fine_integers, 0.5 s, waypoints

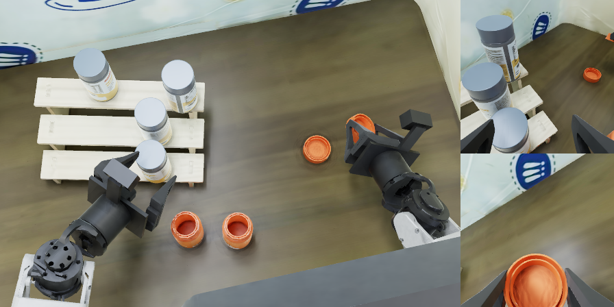R 439 -223 122, 87 6 -48, -19 -87 -46, 50. L 411 143 204, 64 -66 -39, -72 -70 -1, 69. Camera 160 68 1065, 28 -6 -96, -19 -98 0
43870,-22283,12176,-23944,5858,-13845,4981,41108,14281,20364,21318,-9069,14154,6917

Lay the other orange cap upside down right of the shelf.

47498,-27629,5464,-28347,5385,-16422,3584,41544,18319,19775,23333,-8207,13340,7032
